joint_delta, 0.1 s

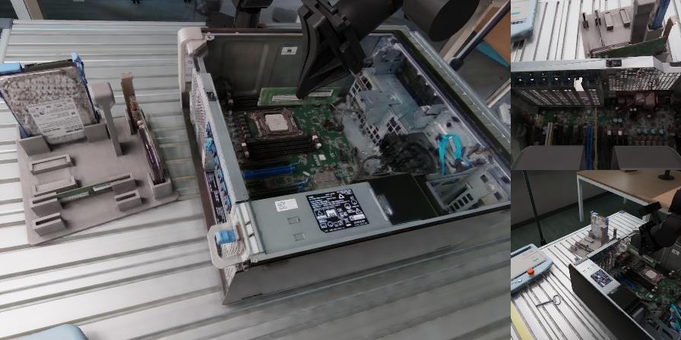R joints 40 119 116 -84 45 95, 370 200 188, 49 -51 -71, -80 -59 -12, 0. Camera 751 198 476, -60 -5 -80, -32 93 18

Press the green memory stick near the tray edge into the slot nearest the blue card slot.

R505509435544485528500
